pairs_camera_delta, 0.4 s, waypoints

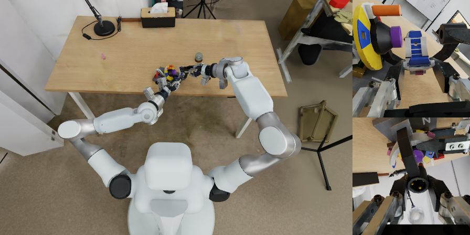R 39 -257 999, -79 -19 59, -57 60 -56, 28. L 16 -221 1045, 53 -67 52, 70 0 -72, 38. Camera 877, 1 -48 -88

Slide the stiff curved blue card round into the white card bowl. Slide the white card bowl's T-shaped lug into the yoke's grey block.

R: position x=+1 y=+0 z=-2 rotation rx=-0.2 ry=-0.2 rz=-0.1 grip=+18 | L: position x=+0 y=+0 z=-1 rotation rx=+0.1 ry=+0.2 rz=+0.3 grip=+18
